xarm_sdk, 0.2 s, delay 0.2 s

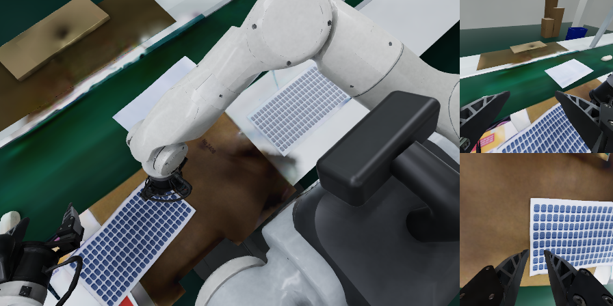R 314 198 53, -3 18 -98, -17 97 18, 29. L 357 401 245, 76 -32 -57, -39 -92 0, 82. Camera 92 163 752, 25 -22 -94, -66 -75 1
right.set_servo_cartesian([313.8, 198.4, 53.4, 169.7, 0.1, -170.1])
right.set_gripper_position(299)
left.set_servo_cartesian([357.2, 400.7, 244.6, -179.8, -55.5, -23.0])
left.set_gripper_position(850)

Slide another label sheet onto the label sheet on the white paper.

right.set_servo_cartesian([315.2, 196.7, 51.8, 169.9, 0.1, -170.0])
right.set_gripper_position(285)
